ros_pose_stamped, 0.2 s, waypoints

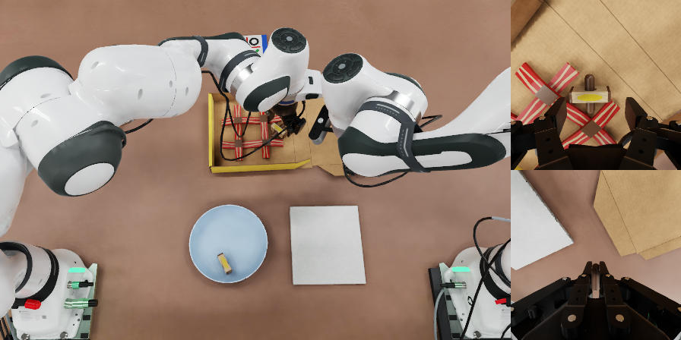R 248 -232 138, -14 -31 -94, 89 -45 2, 12. L 403 -42 56, -1 0 -100, -68 -74 1, 65. Camera -108 16 1032, 36 1 -93, 0 -100 -1
right_pose: {position: {x: 0.2476, y: -0.2321, z: 0.1382}, orientation: {x: 0.840, y: 0.515, z: -0.141, w: 0.098}}
right_gripper: {position: 0.0118}
left_pose: {position: {x: 0.4033, y: -0.0416, z: 0.0556}, orientation: {x: 0.932, y: -0.363, z: -0.006, w: 0.002}}
left_gripper: {position: 0.0652}

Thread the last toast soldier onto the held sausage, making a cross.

right_pose: {position: {x: 0.2695, y: -0.2682, z: 0.1522}, orientation: {x: 0.858, y: 0.489, z: -0.136, w: 0.078}}
right_gripper: {position: 0.0000}
left_pose: {position: {x: 0.3333, y: -0.0114, z: 0.0756}, orientation: {x: 0.919, y: -0.390, z: -0.054, w: -0.035}}
left_gripper: {position: 0.0654}
